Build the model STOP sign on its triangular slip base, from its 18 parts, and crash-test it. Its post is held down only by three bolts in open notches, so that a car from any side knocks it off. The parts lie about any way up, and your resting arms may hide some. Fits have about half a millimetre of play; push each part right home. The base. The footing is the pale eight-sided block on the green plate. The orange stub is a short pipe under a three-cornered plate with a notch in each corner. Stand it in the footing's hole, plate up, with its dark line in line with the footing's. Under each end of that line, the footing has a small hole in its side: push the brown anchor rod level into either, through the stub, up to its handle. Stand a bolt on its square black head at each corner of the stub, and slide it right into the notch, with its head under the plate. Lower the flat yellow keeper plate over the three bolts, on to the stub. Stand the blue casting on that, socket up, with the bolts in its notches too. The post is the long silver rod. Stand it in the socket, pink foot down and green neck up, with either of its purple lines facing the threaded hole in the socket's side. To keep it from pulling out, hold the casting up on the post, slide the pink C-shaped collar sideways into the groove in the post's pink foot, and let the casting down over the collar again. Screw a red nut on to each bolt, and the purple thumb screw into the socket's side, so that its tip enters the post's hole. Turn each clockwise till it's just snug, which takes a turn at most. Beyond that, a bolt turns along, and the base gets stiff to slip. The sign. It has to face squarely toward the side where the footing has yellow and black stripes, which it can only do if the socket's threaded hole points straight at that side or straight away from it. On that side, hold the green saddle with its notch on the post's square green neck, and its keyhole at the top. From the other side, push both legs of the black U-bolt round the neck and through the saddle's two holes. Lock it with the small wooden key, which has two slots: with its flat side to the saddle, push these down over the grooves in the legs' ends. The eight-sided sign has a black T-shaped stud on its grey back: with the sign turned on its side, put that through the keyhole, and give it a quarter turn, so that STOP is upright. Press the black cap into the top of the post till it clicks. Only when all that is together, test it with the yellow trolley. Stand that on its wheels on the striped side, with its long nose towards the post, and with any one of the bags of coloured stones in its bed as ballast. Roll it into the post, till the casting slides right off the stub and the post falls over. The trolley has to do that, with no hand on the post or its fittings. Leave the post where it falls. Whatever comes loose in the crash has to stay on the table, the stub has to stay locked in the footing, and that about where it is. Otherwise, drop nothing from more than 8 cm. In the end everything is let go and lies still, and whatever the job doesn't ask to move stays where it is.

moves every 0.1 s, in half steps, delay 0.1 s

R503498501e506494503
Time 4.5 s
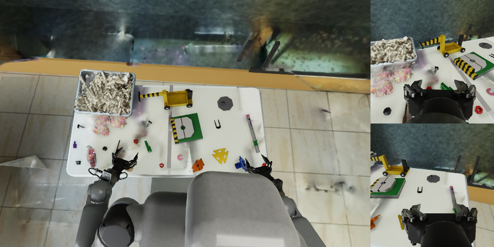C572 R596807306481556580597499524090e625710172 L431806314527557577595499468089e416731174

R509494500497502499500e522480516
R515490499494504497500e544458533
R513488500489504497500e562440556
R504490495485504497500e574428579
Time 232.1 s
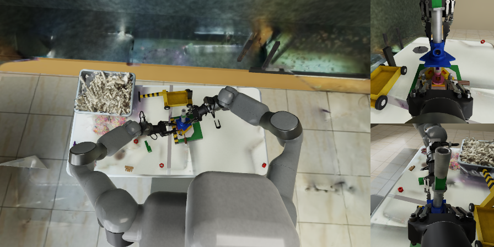C572 R499811357431570482474499596033e596704308 L493833353584549522526499403035e402730284

hold
L503498501
L505500502500498500490
L508498503
L512500501
L514500502
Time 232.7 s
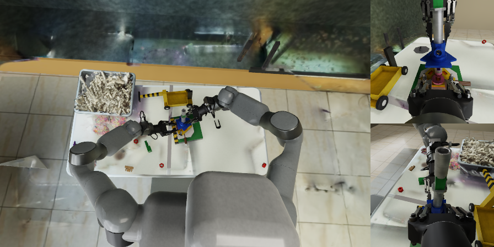C572 R499811357431570482474499596033e596704308 L494833354584550523527499404035e402730284

L514500502
L513500504
L513500504
L513500504
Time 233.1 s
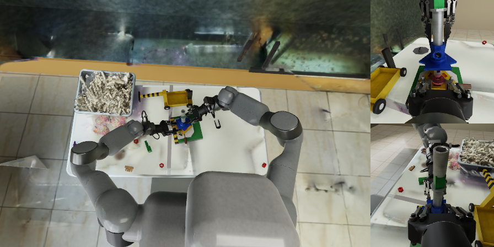C572 R499811357431570482474499596033e596704308 L497833354584549523527499404035e403731284

L513500504
L513500504
L513500504
L508500503
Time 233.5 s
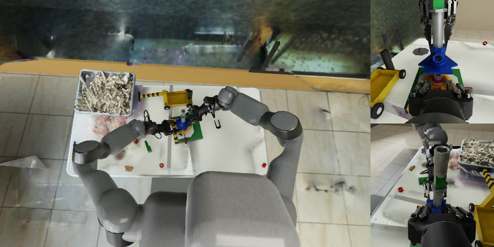C572 R499811357431570482474499596033e596704308 L499833355584549523527499404035e404732285

hold
hold
hold
L500500500500500500514
L500500500500500500506
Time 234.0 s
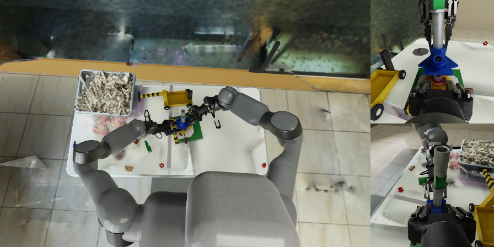C572 R499811357431570482474499596033e596704308 L500833355584549523527499404035e405732286

L500500500500500500505
hold
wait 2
L481496494
L460490489
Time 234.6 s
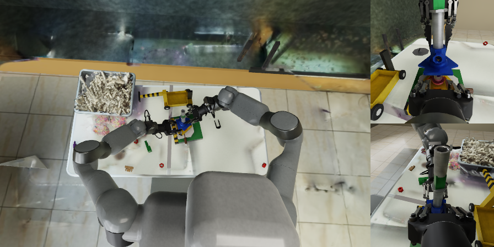C572 R499811357431570482474499596033e596704308 L500833355584549523527499404042e404731285

L439482482499498503500
L436476477498496505500
L457480482
R500512500 L459486474494494510500
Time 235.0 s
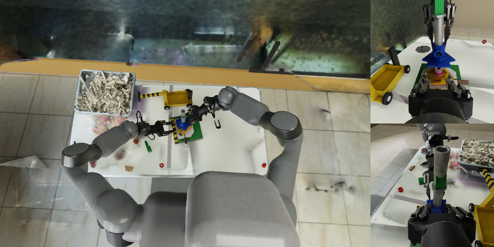C572 R499811357431570482474499596033e596705308 L488829352582551524529499404042e396726281

R498522501 L449488466490490519500
R499528498 L446486465491490518500
R498530496 L455484465490492516500
R498530496 L448488460488490520500
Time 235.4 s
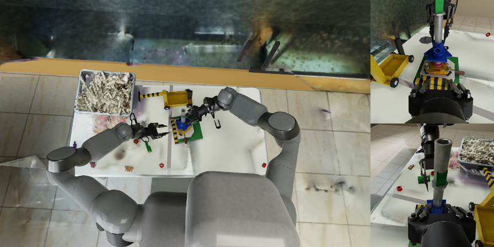C572 R498814357430570482474498596033e595707308 L478827347574562526536497407042e388718275

R500528496 L448488468491490518500
R500518496 L450486465490490516500
R501510497 L444488461490488519500
R501504497 L447488467491488518500e476458476
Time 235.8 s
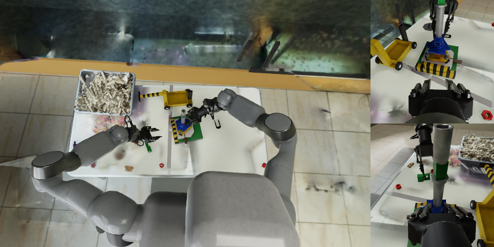C572 R498818357431570482474498597033e593709308 L466826341561574527544496410042e381710269

R500504496 L452488464490490516500e480460479
R500504496 L449488463490490519500
R500504496 L448490468491490518500
R501504497 L476492481496494509500
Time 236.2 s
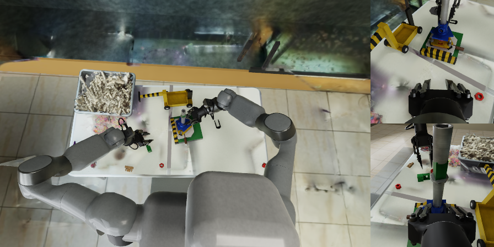C572 R498818357431570482474498597033e593709308 L454824335548584526552497415042e377703264

R499502498 L478494484495494507500
L474496480493494508500
L471494483496494509500
L479496486497496506500
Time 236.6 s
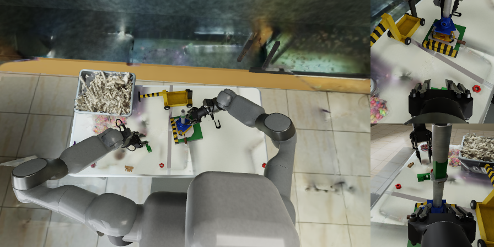C572 R498818357431570482474498596033e593709308 L449823332541588525556497417042e376700261

L485496488496498505500
L486498489496498505500
L488498490497498504500
L488498490497496504500
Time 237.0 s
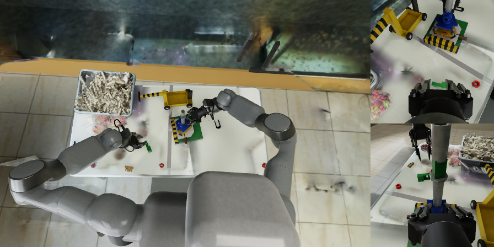C572 R498818357431570482474499596033e593709308 L446822330538590524557498418042e375699260

L486500489498496505500
L488498490
L495500494
L495500496
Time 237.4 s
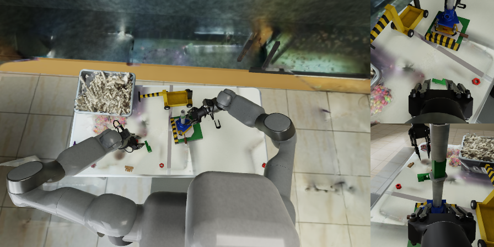C572 R498818357431570482474499596033e593709308 L444821329535591524559499419042e374698258

L498502496
L498502496
L498502496
L500502496
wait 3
R502504499499498498490
R502510499
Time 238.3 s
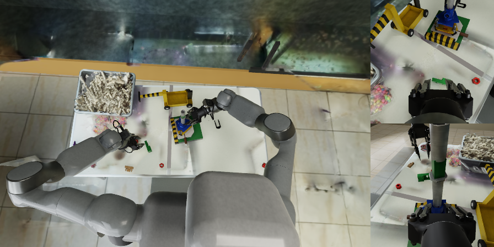C572 R498818357431570482473499596033e592709308 L443822329535591524559499419042e374698258

R500512500
R500512500
R500508500
R500506500
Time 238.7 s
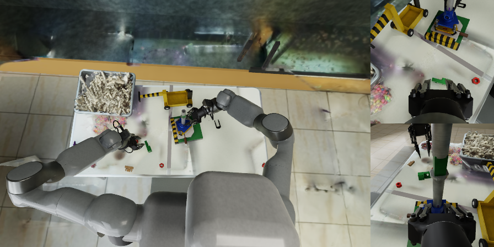C572 R498820357431570481473499596033e591711308 L444822328535591524559498419042e374698258

hold
R500504500
R500504500
R500504500
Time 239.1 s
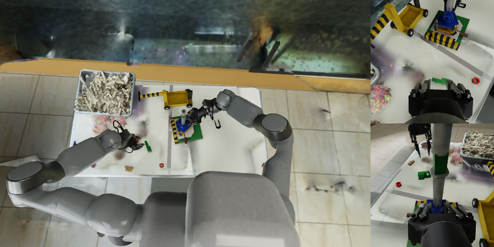C572 R498821357431570481473499596033e591711308 L444822328535591524559498419042e374698258

R500504500
R500504500
R500504500
R498504501
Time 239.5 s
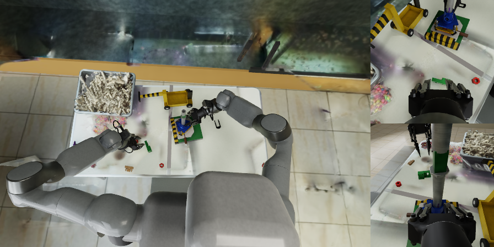C572 R498822357431570481473499596033e590712308 L443822328535591524559499419042e374698258

R498504501
R500504500
Re502512495
R501502502e502512495
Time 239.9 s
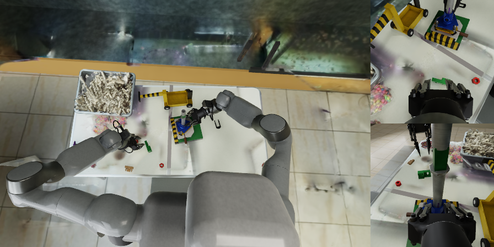C572 R498823357432571481473499596033e590713308 L444822328535591524559499419042e374698258

R499502503
hold
R499502503
R498502501
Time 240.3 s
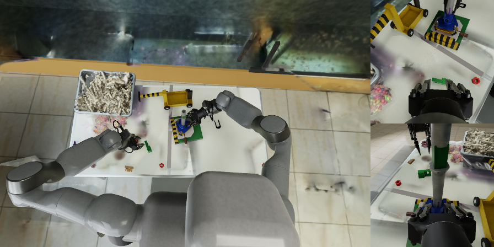C572 R499824357432571481473500596033e590714307 L444822328535591524559498419042e374698258

R498502501
R499502503
R499504503
R498502501
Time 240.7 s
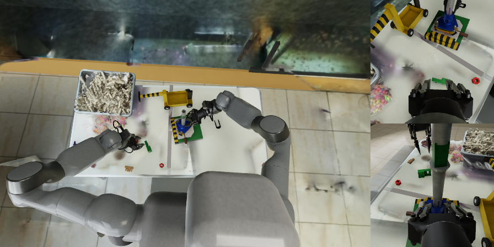C572 R499825357432571481473500596033e589715307 L444822328535591524559498419042e374698258

R498504501
R499508503
R498506501
hold
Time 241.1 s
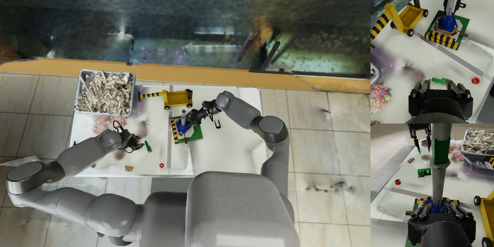C572 R499826357432570481473499596033e589715307 L444822328535591524559498419042e374698258

hold
hold
R498500501500500500515 L453474497505478497500
R498500501500500500515 L409448493513456495500
R522480509500500500514 L380456485514454497500
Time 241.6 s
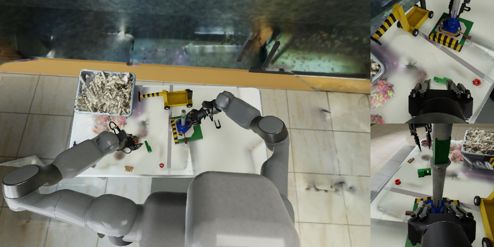C572 R498826357432570481473499596038e589715307 L437818328533589530567500426042e373695253

R548458518502500499506 L392470484511462494500
R569470547516500492500 L384492484510468497500
R577494566528500484500 L375506486508472498500
R584520576536498474500 L371518481506472499500
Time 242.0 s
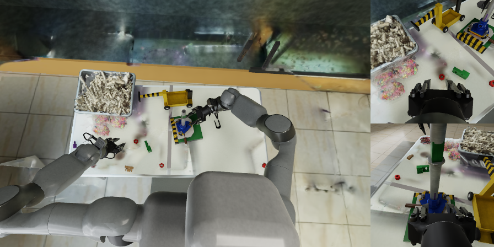C572 R507822362435574486472494596047e594711307 L414813326526585546585503447042e370685237

R591534586543496469500 L368520485506472499500
R592538587546496467500 L369524482506474499500
R590540586546496467500 L369524482506476499500
R583532583544494468500 L368530480504474500500
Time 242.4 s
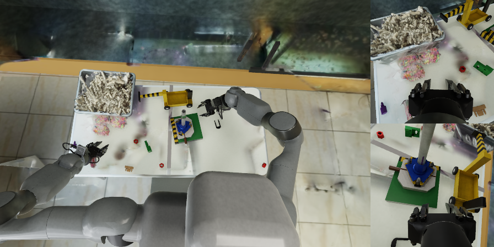C572 R525829380452587511467470590047e596705308 L390816323519581555593503464042e370682234

R581526582544494468500 L369532482505474502500
R556502579547486473500 L375536484506474499495
R538484570546480476500 L375538484506474499495
R526462568547478478500 L374552482509470500500
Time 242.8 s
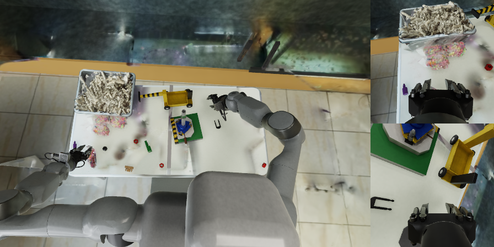C572 R539832397469587539453450573047e596703309 L365822320509578562599502483039e370685237

R519450567547474478500 L378566482511464499500
R515446564548474480496e491474509 L400576480508466498500
R517446568548474480500e487482509 L413572484506468499500
R505450549545470479500 L440552488504478500500e519558549
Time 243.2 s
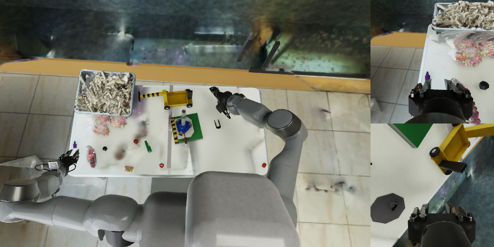C572 R542821411472572563434438542046e595699310 L343834318494572569600500509037e372696247

R500450543544470480500 L462534492503488501500e516538535
R478454514540464482500 L481514498
R461456493536460483500 L495504503
R448460473535456484500
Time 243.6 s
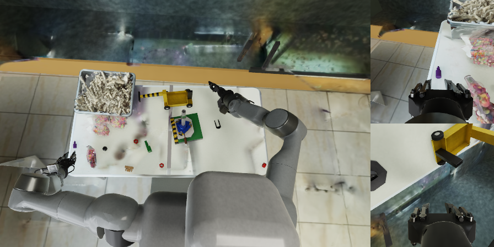C572 R539811417463554576420440504044e594698310 L336840316488571569598499518037e374703253

R443458469535456484500
R441460465532456483500
R442458467532456483500
R447466458532454483500
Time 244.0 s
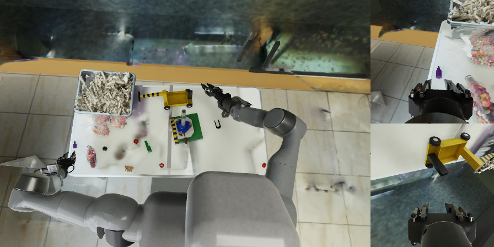C572 R526802409444540573420453463044e592696311 L336840316488571569598499518037e374703253

R451476449529452483500
R464500426524450481500
R474514410519450481500e510500497
R483530394517448480495e515504494
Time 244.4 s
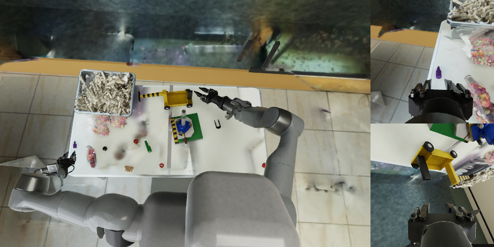C572 R516800395424535555435473428044e590695312 L336840317488571569598499518037e374703253

R489532391515450481495
R490538386514450479495
R482536383514448479500
R481534388515448481500
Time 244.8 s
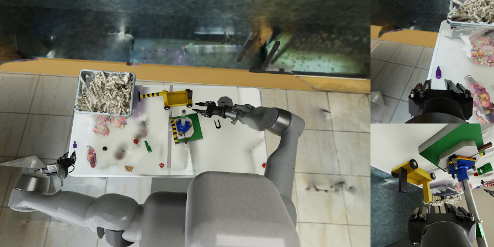C572 R513807370413542527466490407039e590695312 L336840317488571569598499518037e374703253

R482526399514454484500
R475524443507474492500
R464518483503490496500 Le498500488
R468516499e508526494 Le498500488
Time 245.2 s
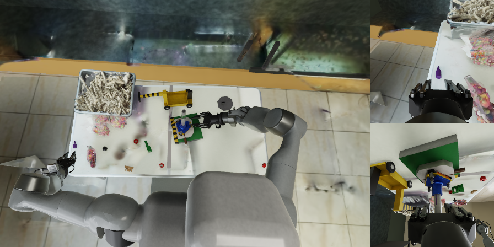C572 R509814353413549507491499400039e592696311 L336841317488571569598499517037e374703253

R479512498e523526488 L496496502
R496500509
R503500510
R504500507
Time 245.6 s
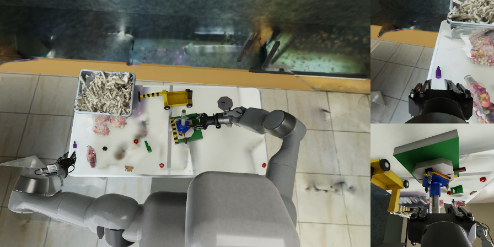C572 R505816351413549506493500400039e593699310 L336840317488571569598499518037e374703252

R504500507
R503500505
R503500505
R503500505
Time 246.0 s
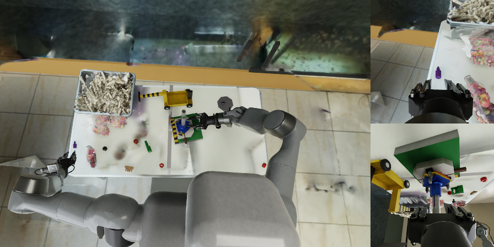C572 R505816352413549506493500400039e593699310 L336840317488571569598499518037e374703252

R502500504
hold
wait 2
R492506502500502500500
R484510504500504500500
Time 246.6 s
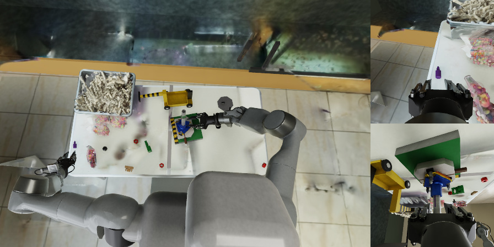C572 R505816353413550507492500400039e594699310 L336840317488571569598499518037e374703252

R479512498500506500500
R482508496e522524486
R484508490e529530483
R488502502
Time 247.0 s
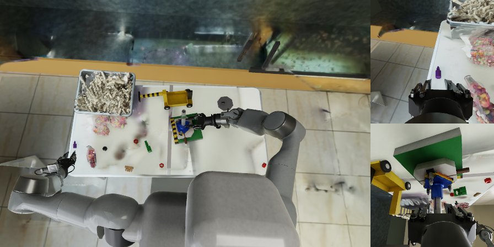C572 R502818353414550509490500401039e594701310 L336840317488571569598499518037e374703252

R488506502
R487508500
R486506498e512524489
R490502498501500502461e514520488
